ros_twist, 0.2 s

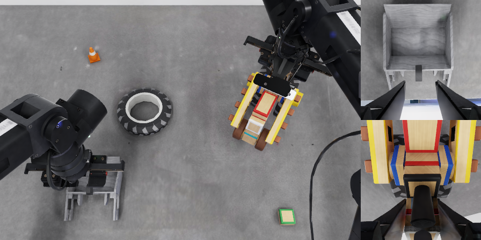R 441 -216 193, 34 -19 -92, 49 87 0, 31. L 210 185 110, 0 -1 -100, 0 -100 1, 35. Camera -3 2 716, 51 0 -86, 1 -100 1

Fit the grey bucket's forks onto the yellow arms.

right_twist: {linear: {x: 0.000, y: 0.000, z: 0.000}, angular: {x: 0.00, y: 0.00, z: 0.00}}
right_gripper: {position: 0.000}
left_twist: {linear: {x: -0.001, y: 0.000, z: -0.005}, angular: {x: 0.00, y: 0.00, z: 0.00}}
left_gripper: {position: 0.035}
